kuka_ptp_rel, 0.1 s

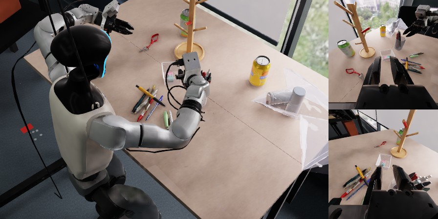R joints -75 -40 50 23 55 23 38, 381 31 155, 31 87 -38, 94 -33 1, 24. L joints -50 100 -58 22 -89 -5 -58, 320 274 202, 68 -66 -32, -70 -72 0, 19. Camera -222 -687 1069, 37 52 -77, 81 -58 0

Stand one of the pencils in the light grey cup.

R: PTP_REL {A1 -2.28, A2 1.22, A3 2.09, A4 -0.39, A5 -1.31, A6 2.11, A7 1.06}
R: GRIP(25.1)
L: GRIP(19.2)
